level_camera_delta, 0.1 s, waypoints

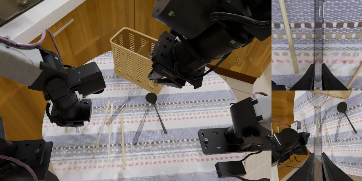R 41 316 269, -47 85 25, 82 52 -22, 11. L -175 535 271, -2 100 5, 100 2 5, 11. Camera 553, 0 80 59, 100 0 0

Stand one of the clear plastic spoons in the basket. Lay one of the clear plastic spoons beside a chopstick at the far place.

R509440545459520527489 L503500504504497499489
